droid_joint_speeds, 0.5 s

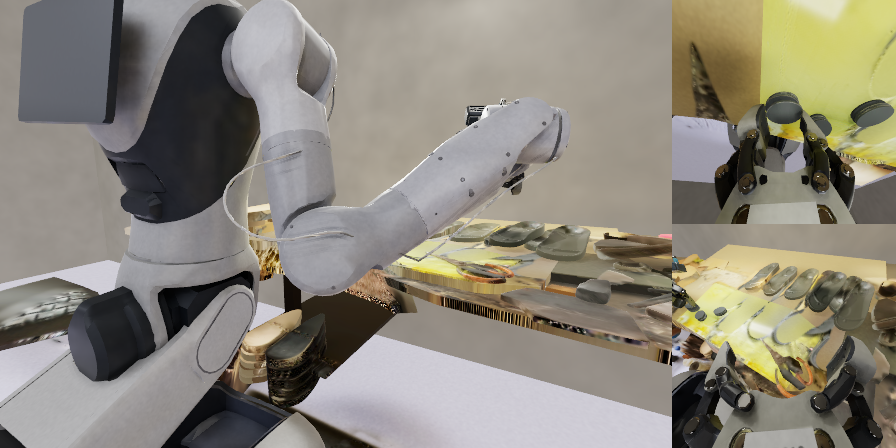R joints -106 -69 149 -117 -13 -47 76, 352 -444 193, 88 37 -30, 37 -93 -5, 126. L joints -13 -86 44 -80 -98 46 -11, 438 51 34, 9 2 -100, 32 -95 1, 42. Camera -410 -588 235, 83 54 -17, 54 -84 -1

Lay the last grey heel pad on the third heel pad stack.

[0.00, 0.00, 0.00, 0.00, 0.00, 0.00, 0.00, 0.00, -0.05, -0.09, 0.14, 0.01, -0.12, -0.12, 0.00, 0.76]
